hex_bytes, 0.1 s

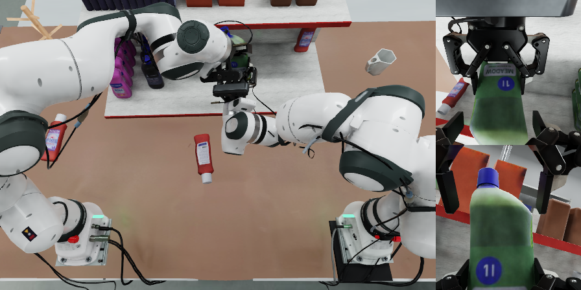R 72 776 639, 8 -20 98, 95 -29 -14, 78. L 46 713 613, 28 79 54, -96 27 10, 88. Camera 1044, 0 93 36, 100 0 0

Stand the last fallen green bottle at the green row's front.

80080080080080080090A80080483F800800800000
